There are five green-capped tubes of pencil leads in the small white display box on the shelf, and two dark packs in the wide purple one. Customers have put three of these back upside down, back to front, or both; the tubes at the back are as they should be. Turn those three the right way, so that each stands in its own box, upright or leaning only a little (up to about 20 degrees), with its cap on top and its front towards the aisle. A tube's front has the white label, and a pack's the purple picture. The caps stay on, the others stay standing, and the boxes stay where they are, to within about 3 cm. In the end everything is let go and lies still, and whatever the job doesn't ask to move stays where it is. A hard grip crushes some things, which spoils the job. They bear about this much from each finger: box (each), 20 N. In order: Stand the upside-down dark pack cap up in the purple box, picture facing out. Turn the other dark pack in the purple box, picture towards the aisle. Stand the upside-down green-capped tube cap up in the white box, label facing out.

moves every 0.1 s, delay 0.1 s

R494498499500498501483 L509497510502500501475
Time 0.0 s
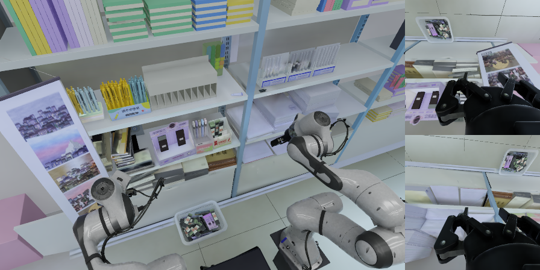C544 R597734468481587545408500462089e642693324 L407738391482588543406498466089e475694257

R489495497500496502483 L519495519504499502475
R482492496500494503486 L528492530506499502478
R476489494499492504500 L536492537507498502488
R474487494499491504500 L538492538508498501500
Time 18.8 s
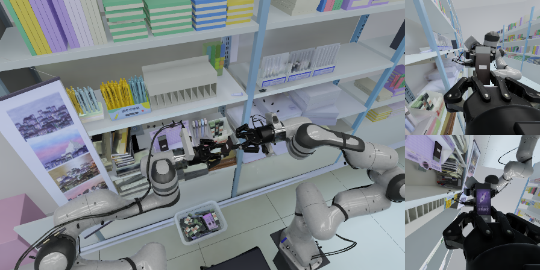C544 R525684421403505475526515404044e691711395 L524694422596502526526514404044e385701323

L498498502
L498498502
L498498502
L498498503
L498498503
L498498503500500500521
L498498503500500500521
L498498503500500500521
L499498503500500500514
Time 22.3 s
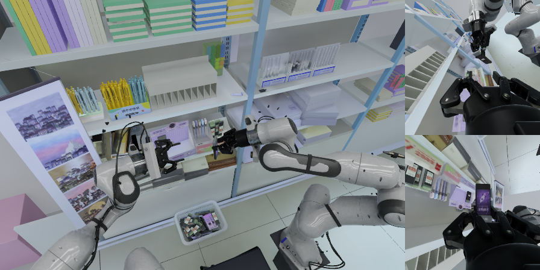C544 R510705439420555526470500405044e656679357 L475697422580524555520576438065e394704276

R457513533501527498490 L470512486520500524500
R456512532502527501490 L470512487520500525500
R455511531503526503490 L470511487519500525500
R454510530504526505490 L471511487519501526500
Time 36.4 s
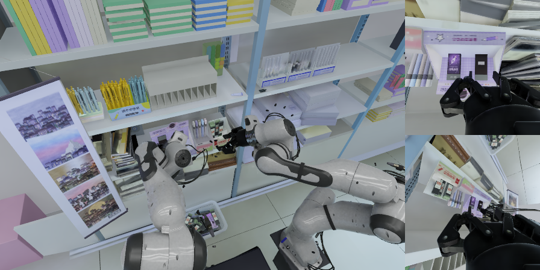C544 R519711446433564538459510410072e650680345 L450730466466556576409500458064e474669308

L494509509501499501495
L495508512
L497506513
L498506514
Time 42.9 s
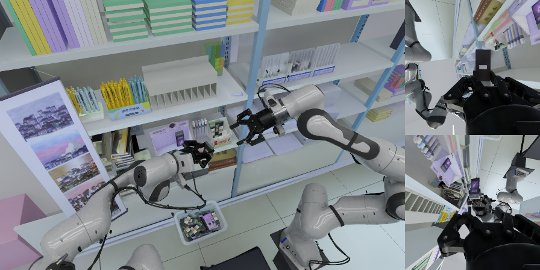C544 R527675421416553488531529410072e673688366 L508696426570532564440477577044e390696302

R484506492499487503500 L525473478511523494490
R478510492498491502500 L515478484508516495490
R474512492498494502500 L506483490505510495490
R476510493498496501500e493492519 L498487495503504496490
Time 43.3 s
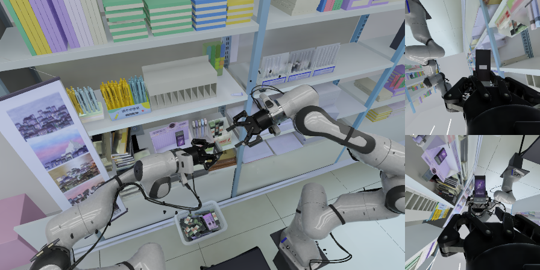C544 R524677419416551480540531414072e673687371 L516692420582526551457472585044e382705315

R476512494498497501500 L494489498502501497490
R478511493497498501500 L493490499502500497490
R480511494497498501500 L494491499502500497490
R482511494497498501500 L495492499
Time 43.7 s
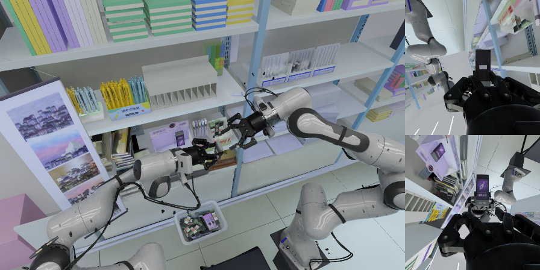C544 R519679418417551479541531414072e671685374 L516691419584524549458471586044e381708317

R486508495497498501500 L496494499
R487508495497499501500 L498497500
R487507495
R486508494
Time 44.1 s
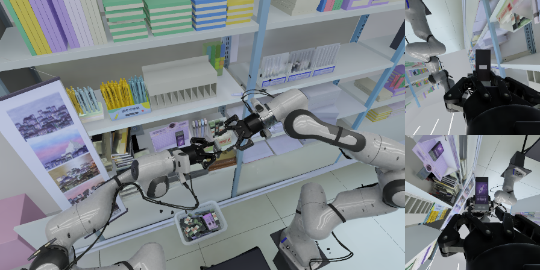C544 R517681418417551479541531414072e670684375 L515689419584522549458471586044e380709317

R485509493
R486507493
R489506494
R491505495
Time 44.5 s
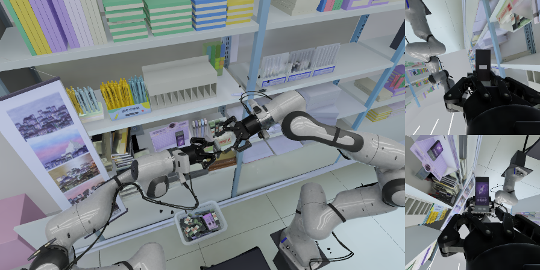C544 R515682417417551479541531414072e669683376 L515689419584522549458471586044e380709317

R493504495
R493503495
R493503495
R494503496
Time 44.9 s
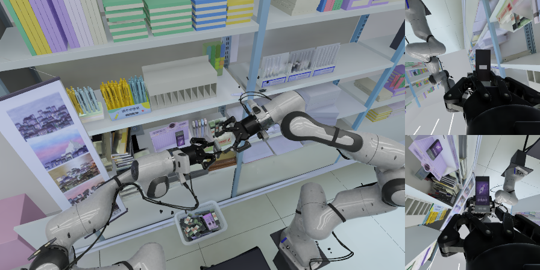C544 R514682417416551478541530414072e669683376 L515689419584522549458471586044e380709317

R496503498
R498502500
hold
hold
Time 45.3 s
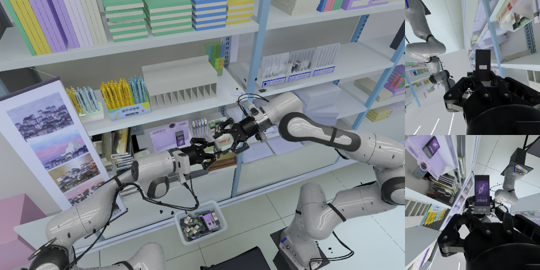C544 R512683416417550477541529414072e669682377 L515689419584521549458471586044e380709317

hold
hold
hold
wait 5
R501499500501500500460
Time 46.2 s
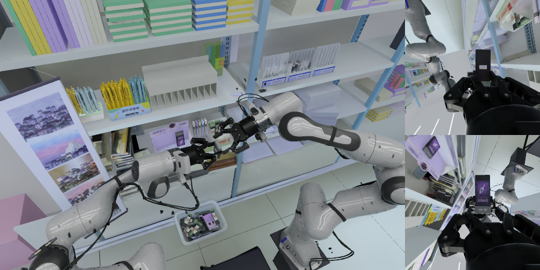C544 R512683416416550477541529414072e669682378 L515689419584522549458471586044e380709317

R501499500501500500460
R500500500500500500460
R500500500500500499460
R500501500500500499460
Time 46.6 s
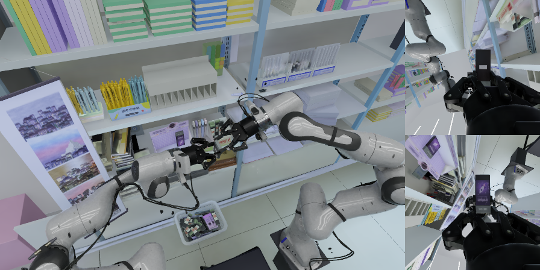C544 R512683416416549477541530414046e669683378 L515689419584522549458471586044e380709317

R500502499500499499460
R500502499500499499460
R500502499500499499460
hold
